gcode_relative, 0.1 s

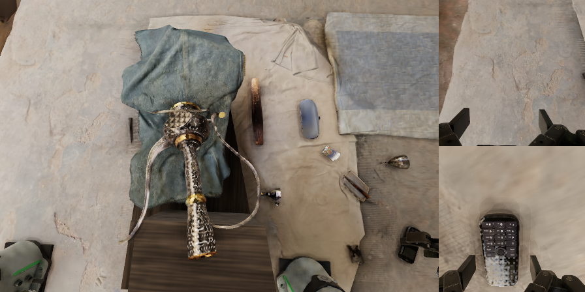R 122 -826 20, -27 11 -96, -42 -91 2, 71. L 345 528 381, 46 -1 -89, 0 -100 1, 88. Camera 297 -196 685, 20 3 -98, 5 -100 -2

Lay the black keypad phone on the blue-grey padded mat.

T1 G91 G1 X0.6 Y0.0 Z-0.1 A0.0 B0.0 C0.0 S68.6
